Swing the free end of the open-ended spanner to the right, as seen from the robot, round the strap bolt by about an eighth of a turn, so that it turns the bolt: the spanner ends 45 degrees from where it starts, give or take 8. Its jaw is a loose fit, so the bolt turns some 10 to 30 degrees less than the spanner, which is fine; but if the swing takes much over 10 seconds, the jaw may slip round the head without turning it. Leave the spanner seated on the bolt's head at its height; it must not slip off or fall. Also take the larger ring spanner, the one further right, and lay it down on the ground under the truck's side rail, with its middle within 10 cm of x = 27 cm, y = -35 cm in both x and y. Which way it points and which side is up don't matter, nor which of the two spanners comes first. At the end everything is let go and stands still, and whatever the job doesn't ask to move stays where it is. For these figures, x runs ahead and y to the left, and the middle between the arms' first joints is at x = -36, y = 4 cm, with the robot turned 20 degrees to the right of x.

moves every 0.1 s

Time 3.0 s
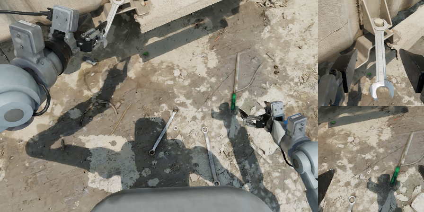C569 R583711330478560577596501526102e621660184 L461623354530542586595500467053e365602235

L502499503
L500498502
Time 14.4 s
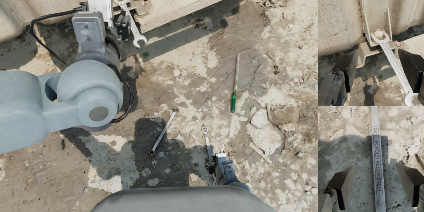C569 R559785294494581558599498513054e608676186 L470617355496542591600500504049e391563255

hold
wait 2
R502512508500501500491
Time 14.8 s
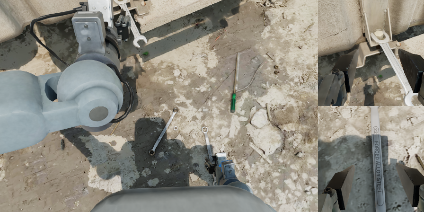C569 R559786295494582557599499512053e607677186 L470617355496542591600500504049e391563255

R504523517500501500491
R504527514500500500490
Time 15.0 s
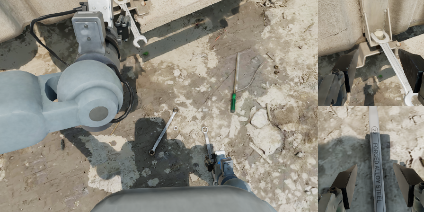C569 R559791298494582558599499512046e605680189 L470617355496542591600500504049e391563255

R503526506500500499495
R501516499500500499460
